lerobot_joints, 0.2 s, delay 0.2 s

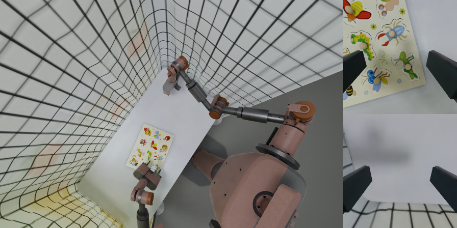R joints 149 -106 -67 -60 -31 112 166, 575 -273 88, 0 -1 -100, -5 100 -1, 78. L joints -112 -73 134 -121 -45 103 31, 383 202 70, -2 -37 -93, -100 5 0, 77. Camera 398 -6 1213, 7 -11 -99, -83 -57 0
{"right_j1.pos": 149.1, "right_j2.pos": -106.0, "right_j3.pos": -66.6, "right_j4.pos": -59.5, "right_j5.pos": -31.1, "right_j6.pos": 112.4, "right_j7.pos": 165.5, "right_grip.pos": 100, "left_j1.pos": -111.5, "left_j2.pos": -72.5, "left_j3.pos": 133.5, "left_j4.pos": -120.9, "left_j5.pos": -44.9, "left_j6.pos": 103.5, "left_j7.pos": 31.1, "left_grip.pos": 99}

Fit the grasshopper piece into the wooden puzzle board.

{"right_j1.pos": 149.9, "right_j2.pos": -105.5, "right_j3.pos": -66.3, "right_j4.pos": -58.5, "right_j5.pos": -31.0, "right_j6.pos": 112.3, "right_j7.pos": 165.4, "right_grip.pos": 100, "left_j1.pos": -126.8, "left_j2.pos": -82.1, "left_j3.pos": 131.6, "left_j4.pos": -107.4, "left_j5.pos": -51.3, "left_j6.pos": 106.4, "left_j7.pos": 30.3, "left_grip.pos": 100}
